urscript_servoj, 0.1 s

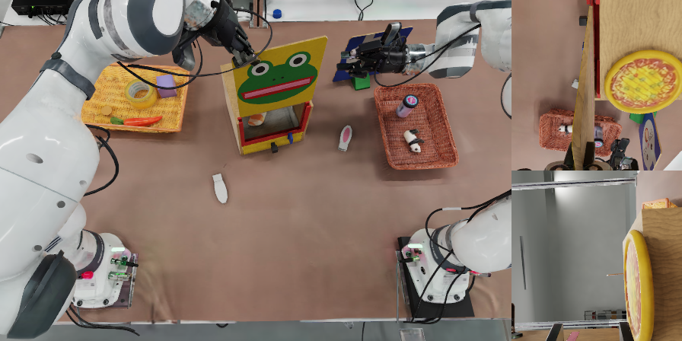R joints 19 19 -19 -125 95 84 -53, 520 -235 304, -2 100 1, 0 1 -100, 44. L joints 37 -38 -66 -108 -59 108 -122, 374 27 494, 12 -49 -86, 97 24 -1, 5. Camera -98 23 1034, 35 0 -94, -1 -100 -1
servoj([0.3273, 0.3393, -0.3337, -2.1772, 1.6566, 1.4673, -0.9317]) # right
rq_move(121) # right
servoj([0.6522, -0.6626, -1.1526, -1.8838, -1.0350, 1.8920, -2.1208]) # left
rq_move(240) # left

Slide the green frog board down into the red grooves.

servoj([0.3299, 0.3419, -0.3332, -2.1764, 1.6554, 1.4739, -0.9344]) # right
servoj([0.6684, -0.6748, -1.1583, -1.8811, -1.0416, 1.8899, -2.1243]) # left
rq_move(254) # left
